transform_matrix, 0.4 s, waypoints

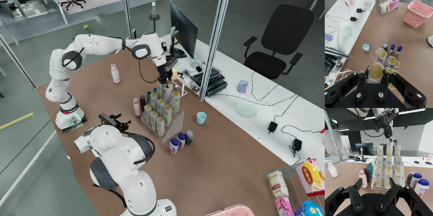R 239 44 287, 95 21 -23, 22 -98 0, 88. L 574 5 422, 13 -39 -91, -95 -32 0, 43. Camera -54 -692 1262, 42 51 -76, 78 -63 0
right matrix: 0.225 0.218 0.950 0.239 0.055 -0.976 0.211 0.044 0.973 0.005 -0.232 0.287; gripper: 0.088
left matrix: 0.290 -0.949 0.126 0.574 -0.865 -0.316 -0.389 0.005 0.409 0.004 -0.913 0.422; gripper: 0.043

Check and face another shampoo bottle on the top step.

right matrix: 0.225 0.218 0.950 0.239 0.055 -0.976 0.211 0.045 0.973 0.005 -0.231 0.287
left matrix: 0.262 -0.958 0.116 0.571 -0.874 -0.287 -0.393 0.006 0.409 0.002 -0.912 0.482; gripper: 0.004
